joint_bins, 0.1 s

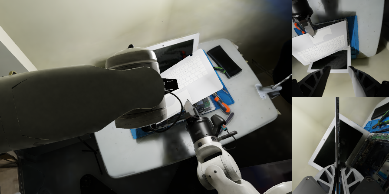R joints -132 -69 82 -126 69 -17 -14, 362 -213 166, 98 -5 -21, -21 -52 -83, 5. L joints -40 -71 18 -116 -6 -1 -63, 357 -66 363, 41 -16 -90, 14 98 -11, 34. Camera 116 6 860, 40 -12 -91, -28 -96 0

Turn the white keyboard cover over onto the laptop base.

128 128 131 131 141 131 135 0 128 133 129 126 128 126 129 107
